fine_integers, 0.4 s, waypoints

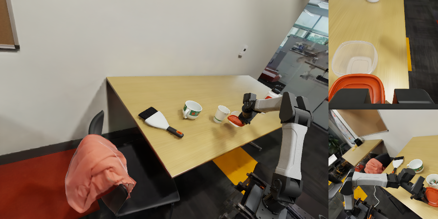R 476 278 105, 79 -14 -60, -14 -99 6, 6. Camera -640 215 645, 71 43 -55, 65 -70 29
47566,27772,10490,27068,-1454,13503,644

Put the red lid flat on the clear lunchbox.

48561,29019,12442,27152,-2595,14254,0
